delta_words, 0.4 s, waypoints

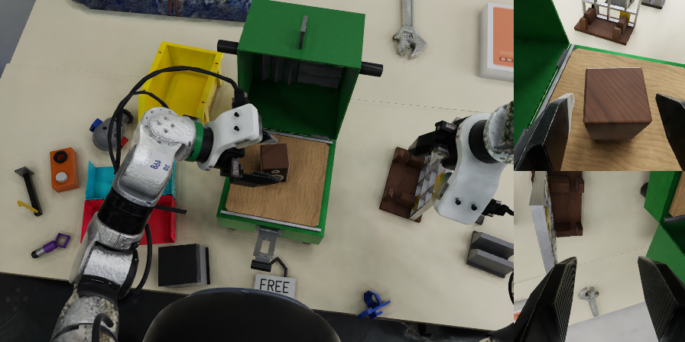R 238 490 239, -16 94 30, -94 -24 26, 42. L 22 542 256, 86 50 5, 6 0 -100, 59. Camera 683, 0 92 40, 100 0 0

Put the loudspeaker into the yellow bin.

R right 0 tipaway 0 close 2 L right 2 cw 1 close 29
